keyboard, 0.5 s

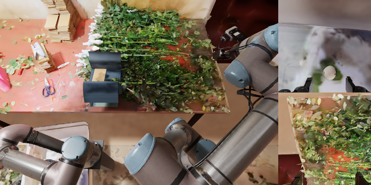R 389 581 489, 3 87 50, -100 1 5, 88. L -602 1487 91, 0 100 0, 27 0 -96, 58. Camera 1795, 0 88 47, 100 0 0

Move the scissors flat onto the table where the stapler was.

L> a4 r136 w45 e11 j3 x11
